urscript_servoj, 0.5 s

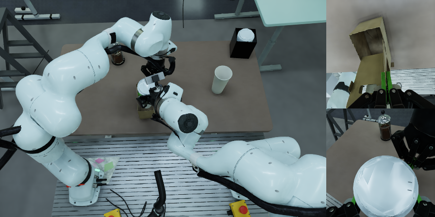R joints 7 -40 58 -153 11 176 40, 287 58 247, 70 43 -57, 46 -88 -9, 81. L joints -40 6 -6 -103 -2 96 -35, 369 35 193, -22 14 -97, -13 -98 -12, 4. Camera -222 -8 1124, 43 0 -90, -3 -100 -1
servoj([0.1186, -0.7023, 1.0188, -2.6762, 0.2005, 3.0775, 0.6900]) # right
rq_move(25) # right
servoj([-0.6903, 0.1096, -0.0964, -1.8012, -0.0311, 1.6750, -0.6124]) # left
rq_move(244) # left

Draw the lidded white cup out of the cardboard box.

servoj([0.1272, -0.7014, 1.0072, -2.6809, 0.2067, 3.0844, 0.6762]) # right
rq_move(139) # right
rq_move(255) # left
